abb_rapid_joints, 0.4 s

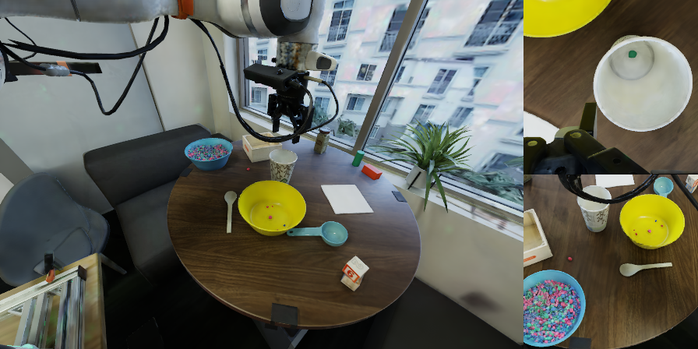R joints 4 30 1 -62 -1 93 3, 704 51 180, 0 0 -100, 0 100 0, 80. Camera 364 -279 397, 49 62 -61, 80 -60 4
MoveAbsJ [3.8,29.9,0.8,-62.4,-0.7,92.8,2.6], vmax, fine, tool0;
g_MoveTo 79.7;

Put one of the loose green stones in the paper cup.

MoveAbsJ [3.8,30.2,0.8,-62.1,-0.7,92.9,2.6], vmax, fine, tool0;
g_MoveTo 88.0;
